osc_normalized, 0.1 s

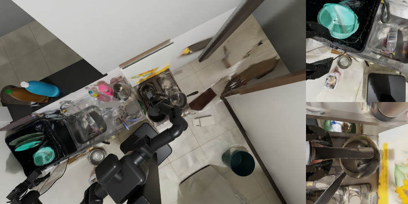R 258 -518 85, 33 -10 -94, -26 -97 1, 35. L 392 513 345, 10 -6 -99, -99 -7 -9, 39. Camera 136 -428 1480, 7 -6 -100, -68 -73 0

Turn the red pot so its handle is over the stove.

[-0.003, -0.018, -0.001, 0.003, 0.000, -0.032, 1.00, 0.000, 0.000, 0.000, 0.000, 0.000, 0.000, 0.16]
